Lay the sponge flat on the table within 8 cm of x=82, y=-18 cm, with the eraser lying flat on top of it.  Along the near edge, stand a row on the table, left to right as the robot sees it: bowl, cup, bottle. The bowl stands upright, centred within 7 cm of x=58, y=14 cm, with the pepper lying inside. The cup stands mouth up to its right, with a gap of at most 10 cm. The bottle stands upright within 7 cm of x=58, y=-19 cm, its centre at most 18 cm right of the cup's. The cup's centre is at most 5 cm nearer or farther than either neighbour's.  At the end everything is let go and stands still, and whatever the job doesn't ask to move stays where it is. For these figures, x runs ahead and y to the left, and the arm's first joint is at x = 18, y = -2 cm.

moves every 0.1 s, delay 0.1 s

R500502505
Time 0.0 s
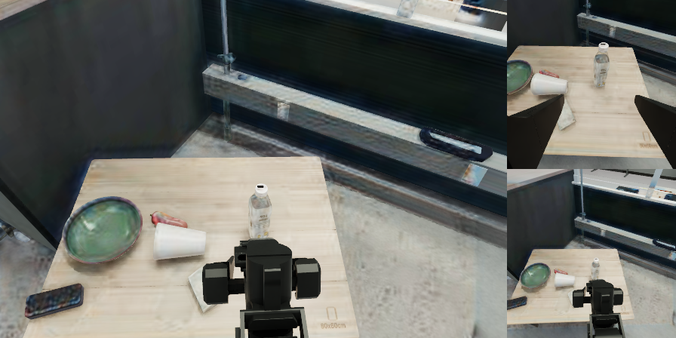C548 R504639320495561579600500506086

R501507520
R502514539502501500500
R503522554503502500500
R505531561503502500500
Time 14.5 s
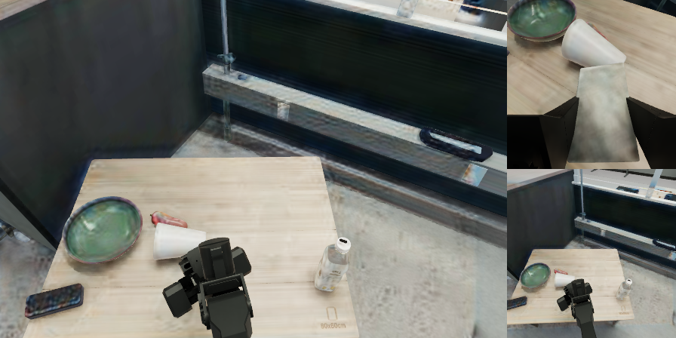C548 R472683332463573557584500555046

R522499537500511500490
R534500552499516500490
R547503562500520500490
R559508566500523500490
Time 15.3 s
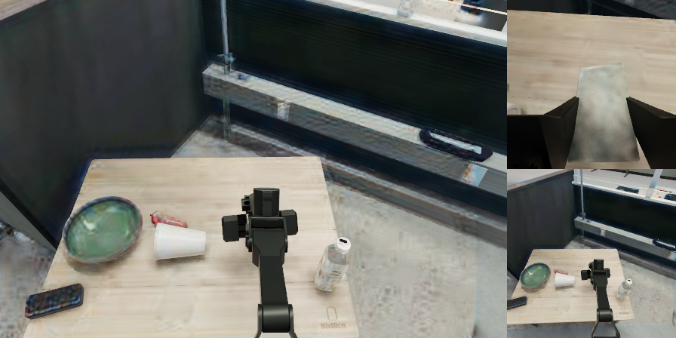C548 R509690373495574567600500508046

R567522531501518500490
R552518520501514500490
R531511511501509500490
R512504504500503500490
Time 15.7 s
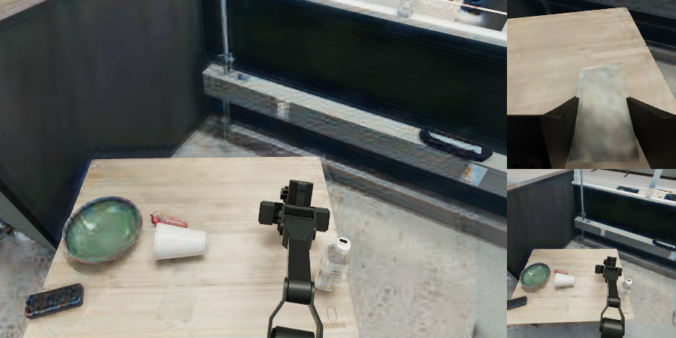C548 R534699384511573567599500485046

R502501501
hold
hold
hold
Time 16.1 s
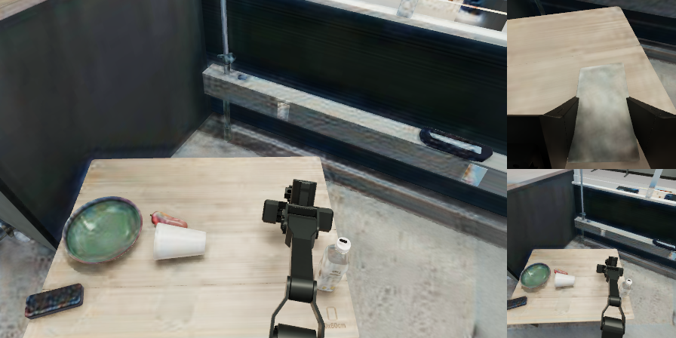C548 R535700385512574567599500483046

hold
R500506500
R499512500
R499515500
R500514500
R500509500
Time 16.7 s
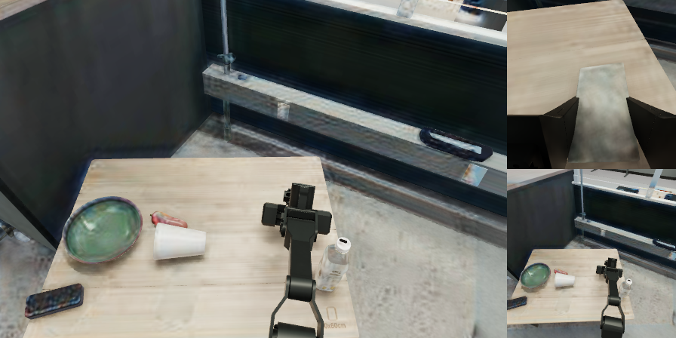C548 R535704385512574567599500483046

R500507500
R500503500500500500527
R500501500500500500527
R500500500500500500526
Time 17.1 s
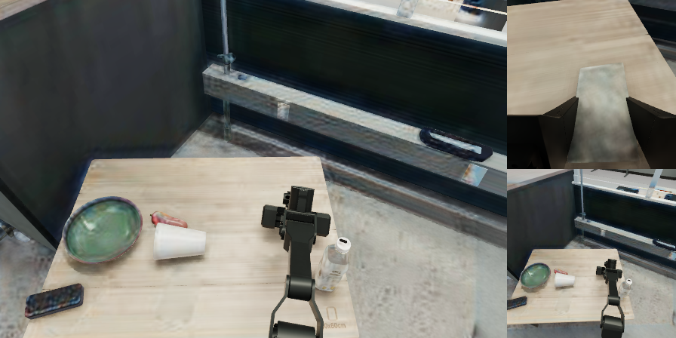C548 R535706385512574567599500483057

R500500500500500500505
hold
hold
hold
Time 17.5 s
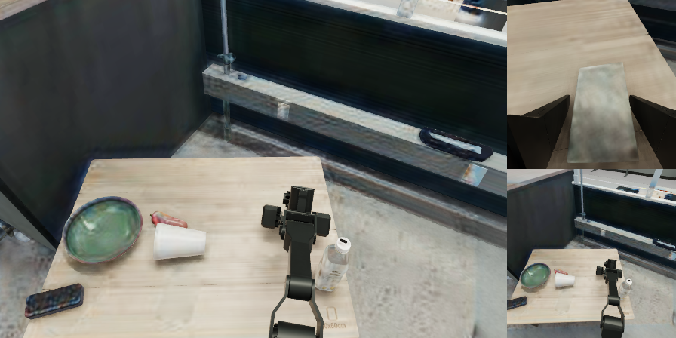C548 R535706385512574567599500483073

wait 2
R499495497500500500513
R499489495500500500513
R500485494501501500505
R500485494
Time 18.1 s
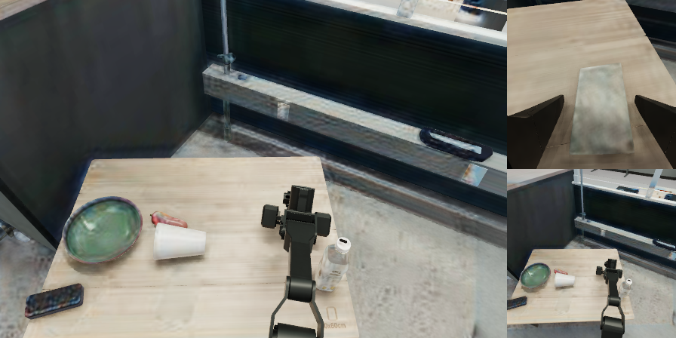C548 R535704384512574567599500483087

R499487494
R499486495
R499487494
R500486494
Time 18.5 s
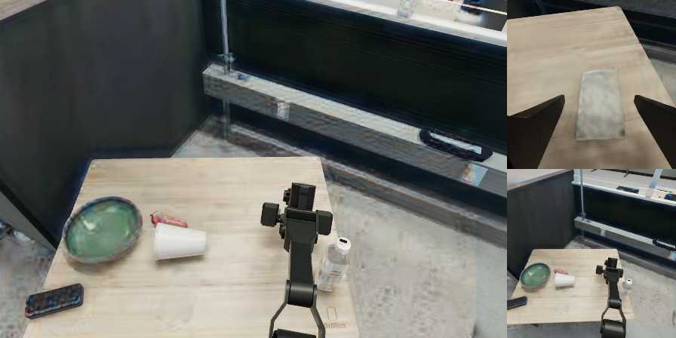C548 R534698382512573567599500483086

R499486494
R499487494
R499492497
R500497499
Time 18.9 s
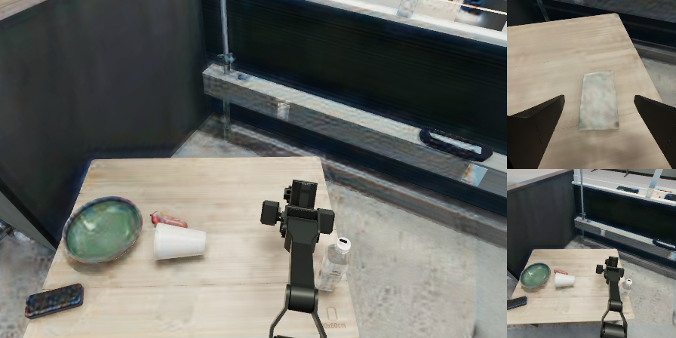C548 R534693380512573567599500483086

hold
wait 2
R496499500499498499500
R484498500497494496500
R468496499494487492500
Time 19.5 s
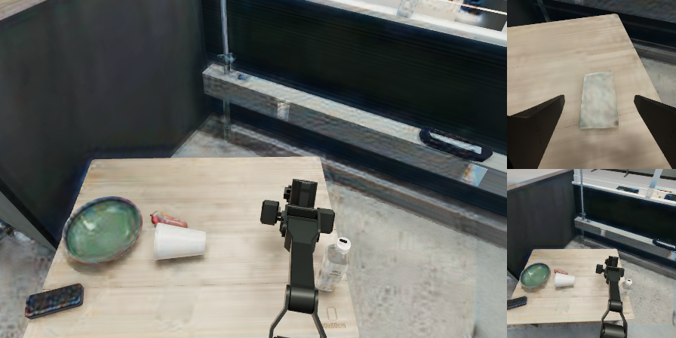C548 R533692379511574567599499485086

R452494496492481487500
R441492492490475483500
R433489487490471480500
R428486482489467478500
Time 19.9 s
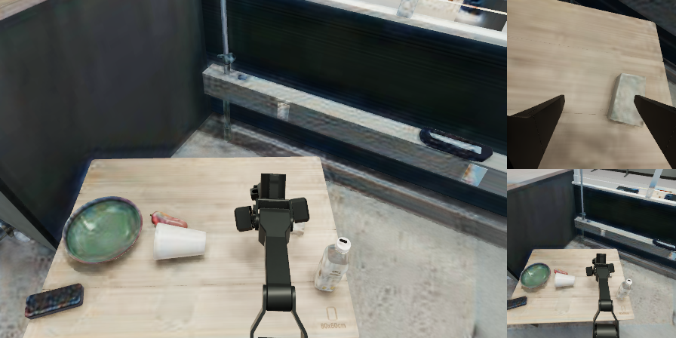C548 R513690377507579561597480515086

R426485476489465477500
R427483470489463477500
R432484465489463477500
R439483462491464477500
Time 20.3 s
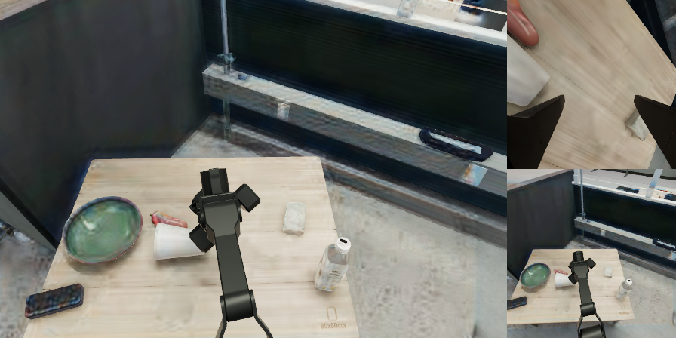C548 R483683367504586551567460562086

R446484461492466479500
R455485464493469481500
R465487469494474485500
R475489476496481489500
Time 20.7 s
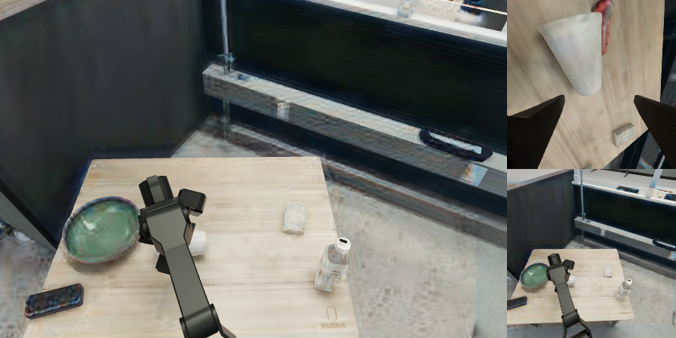C548 R462677352506590544519456588086

R487493486498489493500
R496497495500495497500
hold
hold
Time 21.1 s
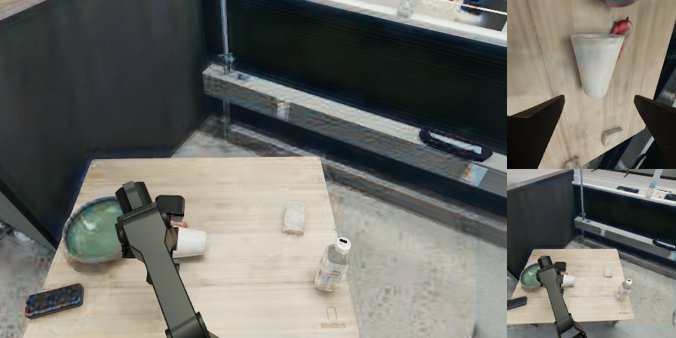C548 R457675347507590543502457590086

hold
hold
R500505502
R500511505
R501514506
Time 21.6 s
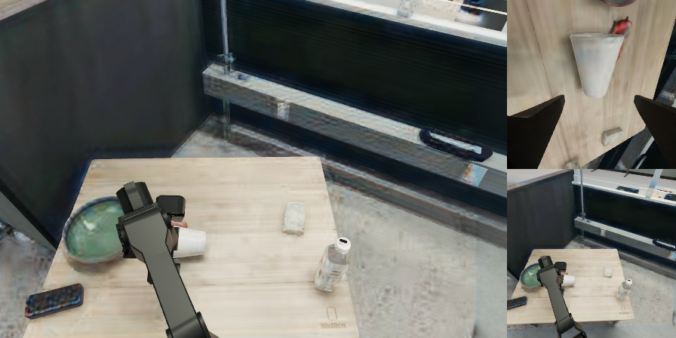C548 R458676347507590543503456590086

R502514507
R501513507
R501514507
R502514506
